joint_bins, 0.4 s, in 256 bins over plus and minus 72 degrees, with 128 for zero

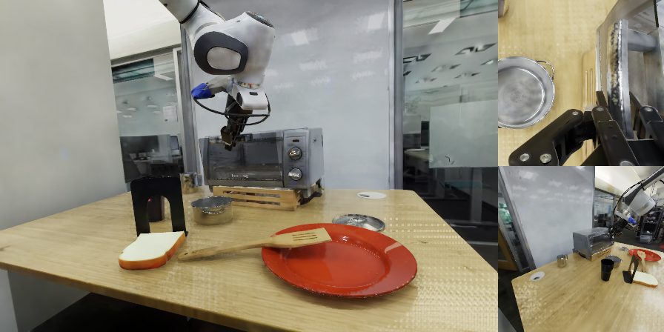R joints -17 27 1 -97 48 129 38, 721 -85 214, 36 51 -78, 92 -3 40, 24. Camera 79 -474 246, 88 46 -13, 45 -89 -7

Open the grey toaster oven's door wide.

120 123 135 107 165 140 81 70
